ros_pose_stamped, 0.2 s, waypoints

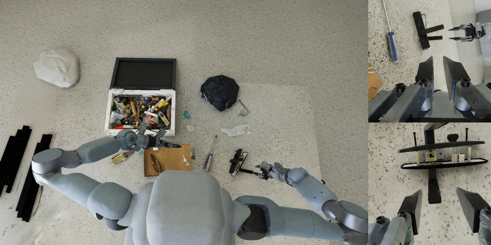R 226 -426 150, 19 43 -88, 86 -50 -7, 43. L 307 41 309, 1 -89 -46, -26 -45 86, 12. Camera 60 12 1502, 31 1 -95, 6 -100 1
right_pose: {position: {x: 0.2259, y: -0.4261, z: 0.1502}, orientation: {x: -0.845, y: -0.475, z: -0.195, w: 0.148}}
right_gripper: {position: 0.0427}
left_pose: {position: {x: 0.3071, y: 0.0407, z: 0.3086}, orientation: {x: 0.848, y: -0.108, z: 0.071, w: 0.515}}
left_gripper: {position: 0.0121}

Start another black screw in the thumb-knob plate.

right_pose: {position: {x: 0.2181, y: -0.4318, z: 0.1698}, orientation: {x: -0.846, y: -0.477, z: -0.184, w: 0.150}}
right_gripper: {position: 0.0444}
left_pose: {position: {x: 0.3070, y: 0.0402, z: 0.3086}, orientation: {x: 0.848, y: -0.106, z: 0.072, w: 0.514}}
